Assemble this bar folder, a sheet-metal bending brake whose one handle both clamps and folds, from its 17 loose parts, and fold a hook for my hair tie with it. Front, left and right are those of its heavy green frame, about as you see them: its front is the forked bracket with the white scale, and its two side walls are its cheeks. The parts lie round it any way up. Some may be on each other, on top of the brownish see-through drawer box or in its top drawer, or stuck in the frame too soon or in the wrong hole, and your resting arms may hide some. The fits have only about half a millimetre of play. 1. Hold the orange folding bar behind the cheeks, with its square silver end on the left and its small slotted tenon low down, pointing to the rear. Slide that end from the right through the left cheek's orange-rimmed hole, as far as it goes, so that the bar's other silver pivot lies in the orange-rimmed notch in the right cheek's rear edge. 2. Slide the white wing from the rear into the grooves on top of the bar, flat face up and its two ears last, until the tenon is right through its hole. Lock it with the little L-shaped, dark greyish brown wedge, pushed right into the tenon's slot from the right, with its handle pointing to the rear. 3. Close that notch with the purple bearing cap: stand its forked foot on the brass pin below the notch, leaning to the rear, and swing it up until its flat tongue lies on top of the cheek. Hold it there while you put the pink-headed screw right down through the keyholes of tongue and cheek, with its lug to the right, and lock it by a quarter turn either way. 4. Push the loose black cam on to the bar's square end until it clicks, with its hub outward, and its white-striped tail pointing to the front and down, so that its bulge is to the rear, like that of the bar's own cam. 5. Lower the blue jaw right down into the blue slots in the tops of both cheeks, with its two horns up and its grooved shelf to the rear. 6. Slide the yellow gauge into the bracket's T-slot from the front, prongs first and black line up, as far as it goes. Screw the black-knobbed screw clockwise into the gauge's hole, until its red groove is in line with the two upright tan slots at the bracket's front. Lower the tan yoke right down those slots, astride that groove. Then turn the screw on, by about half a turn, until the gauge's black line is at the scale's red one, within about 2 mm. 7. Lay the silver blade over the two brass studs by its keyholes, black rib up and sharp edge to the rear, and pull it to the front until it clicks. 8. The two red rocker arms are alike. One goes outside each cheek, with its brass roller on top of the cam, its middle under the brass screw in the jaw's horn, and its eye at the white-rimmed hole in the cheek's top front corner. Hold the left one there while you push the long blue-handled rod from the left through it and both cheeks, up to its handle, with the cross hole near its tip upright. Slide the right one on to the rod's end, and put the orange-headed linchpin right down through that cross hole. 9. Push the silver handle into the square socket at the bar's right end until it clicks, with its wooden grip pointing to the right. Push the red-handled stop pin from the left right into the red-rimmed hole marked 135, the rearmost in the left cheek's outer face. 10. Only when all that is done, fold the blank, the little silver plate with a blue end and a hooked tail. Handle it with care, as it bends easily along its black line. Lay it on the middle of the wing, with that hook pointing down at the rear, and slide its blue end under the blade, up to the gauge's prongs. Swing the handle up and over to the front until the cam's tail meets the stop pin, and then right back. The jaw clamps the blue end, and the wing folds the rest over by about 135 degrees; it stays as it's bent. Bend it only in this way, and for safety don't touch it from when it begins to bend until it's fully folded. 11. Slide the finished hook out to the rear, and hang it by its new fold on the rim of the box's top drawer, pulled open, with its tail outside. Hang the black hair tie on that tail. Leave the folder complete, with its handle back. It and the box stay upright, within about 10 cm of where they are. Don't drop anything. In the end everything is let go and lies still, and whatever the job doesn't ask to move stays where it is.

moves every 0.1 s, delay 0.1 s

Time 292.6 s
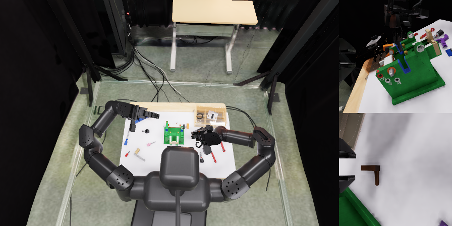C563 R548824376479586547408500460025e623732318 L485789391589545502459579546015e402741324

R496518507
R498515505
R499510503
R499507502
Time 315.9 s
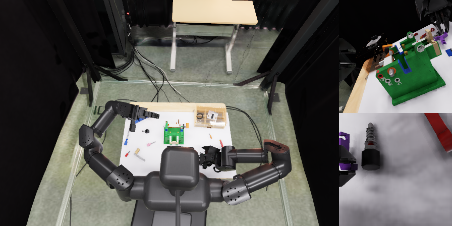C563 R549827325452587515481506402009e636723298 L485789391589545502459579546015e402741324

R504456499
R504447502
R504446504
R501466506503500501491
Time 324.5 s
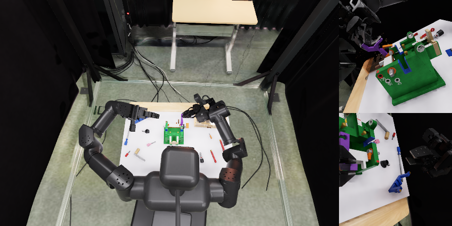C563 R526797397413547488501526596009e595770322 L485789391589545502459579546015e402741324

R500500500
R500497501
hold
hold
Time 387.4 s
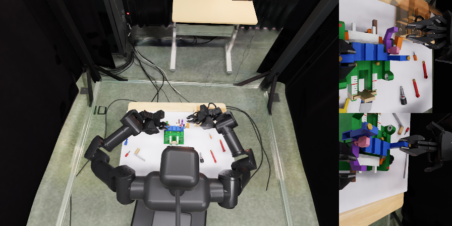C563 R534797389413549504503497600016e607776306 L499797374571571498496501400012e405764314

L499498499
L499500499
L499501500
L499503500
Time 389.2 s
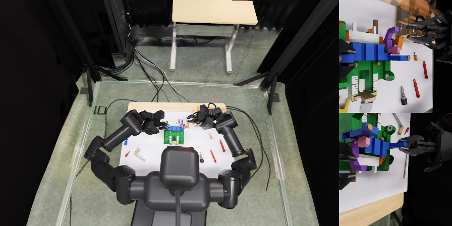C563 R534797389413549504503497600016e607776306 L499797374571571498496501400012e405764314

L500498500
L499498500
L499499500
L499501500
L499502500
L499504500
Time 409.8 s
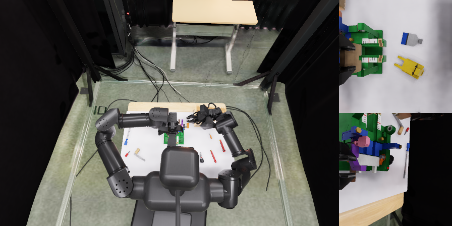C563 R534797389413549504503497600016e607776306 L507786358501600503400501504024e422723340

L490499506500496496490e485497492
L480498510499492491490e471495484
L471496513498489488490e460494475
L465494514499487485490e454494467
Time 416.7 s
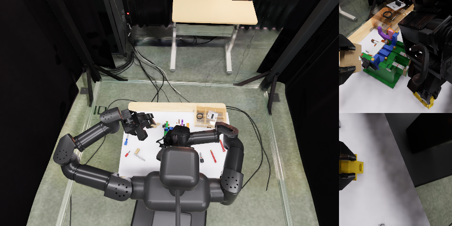C563 R496818327485593468410500543017e587749336 L479773369557580518429559462024e385722302

R498480502
R499492502
hold
hold
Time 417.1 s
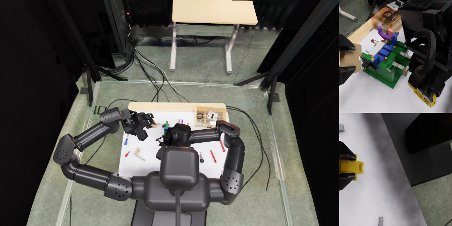C563 R495812328485594468410500543017e588745337 L479773369557580518429559462024e385722302

R508498499507493499490e502489503
R528493497522477495490e507465507
R545488494531464492490e510445508
R541488493525469493490e509450505
R523494497512485496490e505473501
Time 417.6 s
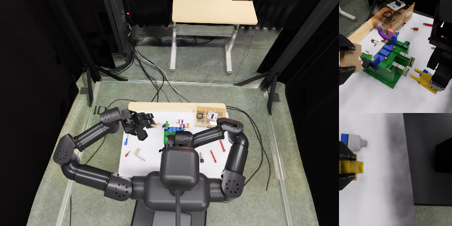C563 R508808326498600498400498506017e590734339 L479773369557580518429559462024e385722302

R507498499503496498490
hold
hold
hold
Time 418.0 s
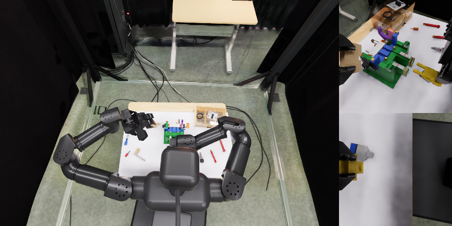C563 R510808326500600500400500503017e591729339 L479773369557580518429559462024e385722302

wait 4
R500500503
R500501506
R500501505
R500500505500501501490
R500500506
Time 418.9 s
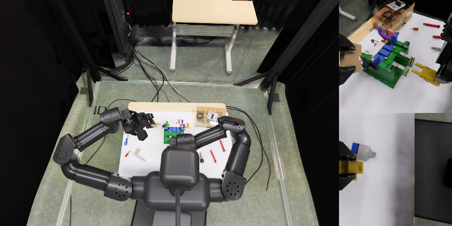C563 R510808327500600500400500503017e591728339 L479773369557580518429559462024e385722302

R501500505
R500500505
R500500506
R500500508
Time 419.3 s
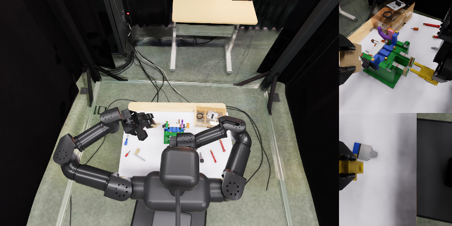C563 R510808329500600500400500503017e592728339 L479773369557580518429559462024e385722302

R501499508
R501499508
R500499508
R500500508
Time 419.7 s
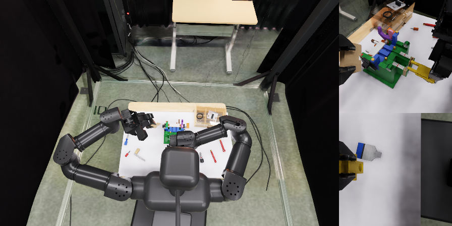C563 R510808332500600500400500503017e592728339 L479773369557580518429559462024e385722302

R500500508
R500500506
R500500506
R500501506
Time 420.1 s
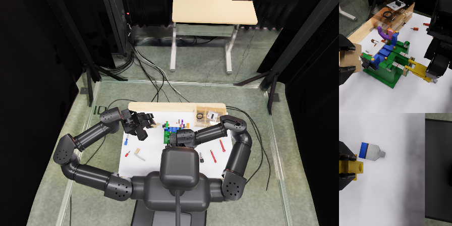C563 R510808333500600500400500503017e592728339 L479773369557580518429559462024e385722302

R500501506
R500500506
R501500506
R501500506
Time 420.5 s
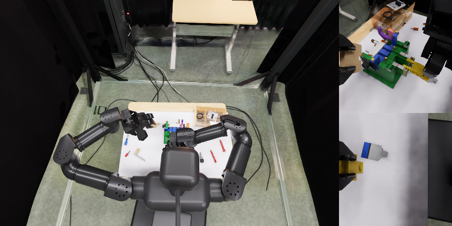C563 R510808335500600500400500503017e592728339 L479773369557580518429559462024e385722302

R500500505
R500500505
R500500505
R500500505
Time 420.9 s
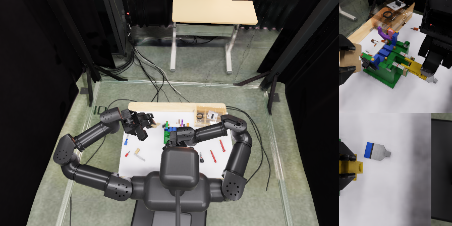C563 R510808337500600500400500503017e592727339 L479773369557580518429559462024e385722302

R500500505
R500500506
R501500506
R501500507
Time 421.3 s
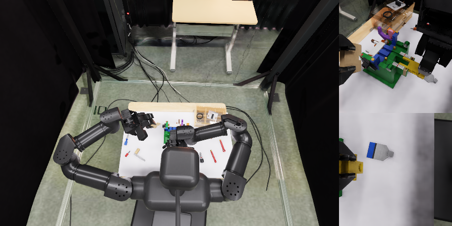C563 R510808339500600500400500503017e592727339 L479773369557580518429559462024e385722302

R500500505
R500500506
R500500506
R501500507
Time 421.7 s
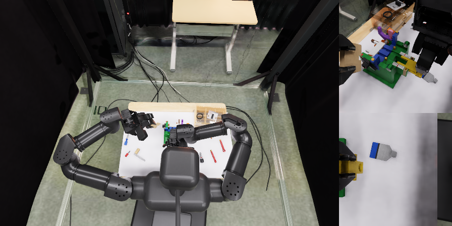C563 R510808341500600500400500503017e592727339 L479773369557580518429559462024e385722302

R500500505
R500500505
R500500506
R500500507
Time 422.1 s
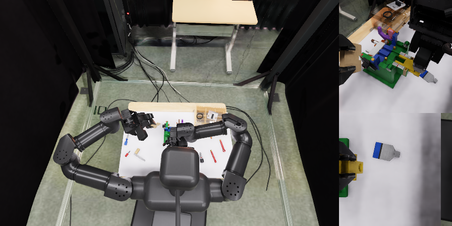C563 R511808343499600500400499503017e592727339 L479773369557580518429559462024e385722302

R500500505
R500500505
R500500506
R500500508
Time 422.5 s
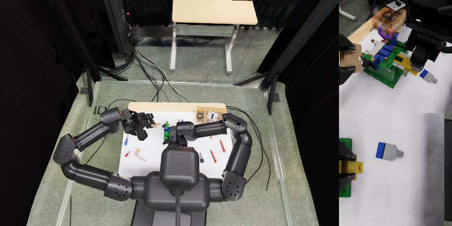C563 R511808345499600500400499503017e592727339 L479773369557580518429559462024e385722302

R500500505
R500500505
R500500506
R500500507
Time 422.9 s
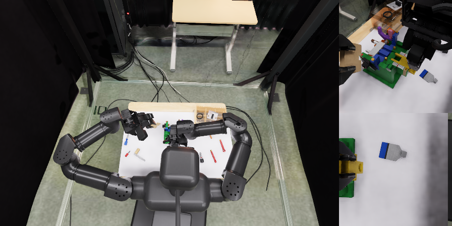C563 R511808347499600500400499503017e592727339 L479773369557580518429559462024e385722302

R500501505
R500501505
R500500507
R501500508
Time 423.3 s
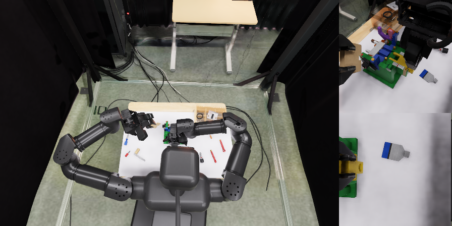C563 R511808349499600500400499503017e592727339 L479773369557580518429559462024e385722302

R500500506
R500500506
R500501507
R501501508
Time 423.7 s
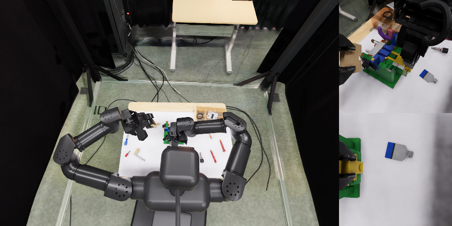C563 R511808351499600500400499503017e591726339 L479773369557580518429559462024e385722302

R500500505
R500500505
R500501507
R501501508
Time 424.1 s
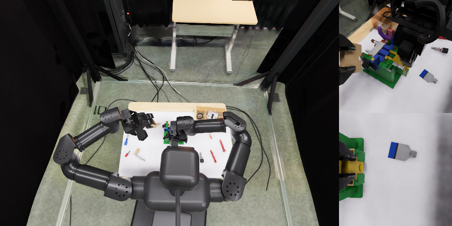C563 R511808353499600500400499503017e591726340 L479773369557580518429559462024e385722302

R500500505
R500501505
R500501506
R501500508
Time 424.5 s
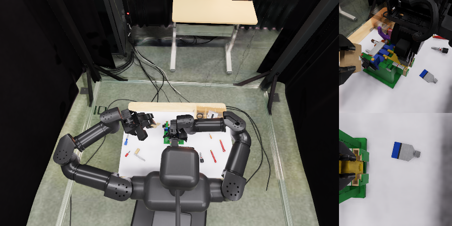C563 R511808355499600500400499503017e590726340 L479773369557580518429559462024e385722302

R501500505
R500501505
R500501506
R500500508
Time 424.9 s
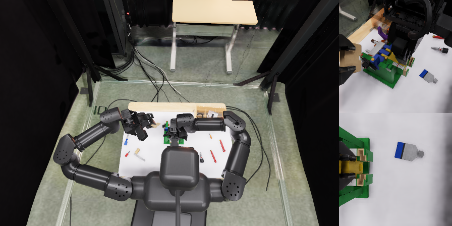C563 R511808357499600500400499503017e590726340 L479773369557580518429559462024e385722302

R501500505
R500501503
R501501503
R501500503
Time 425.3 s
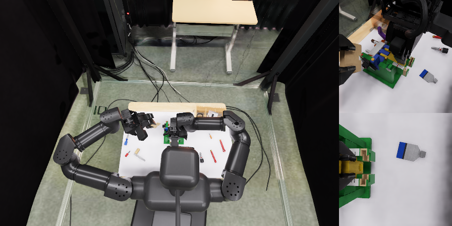C563 R511808358499600499400499503017e590726340 L479773369557580518429559462024e385722302

R501500503
R500500503
R500500503
R501501503
R501501503
R501500503501501500514
R500500503501501500512
R500500502501501500510
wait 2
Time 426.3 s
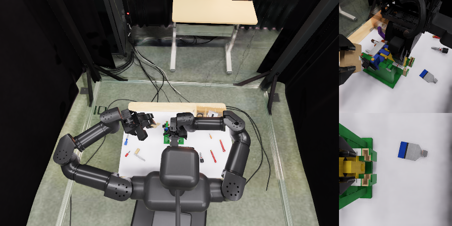C563 R511808358499600500400499504028e590726340 L479773369557580518429559462024e385722302

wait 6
R501496500
R501492499
R502486498499501502500
R503482496497502503500
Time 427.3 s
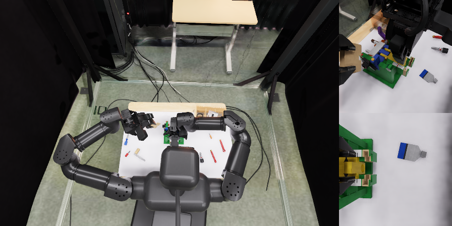C563 R511806357499600500400499505028e592725339 L479773369557580518429559462024e385722302

R510485492493504507514
R514490488490505512514
R519496487488508513510
R519499486487509513500
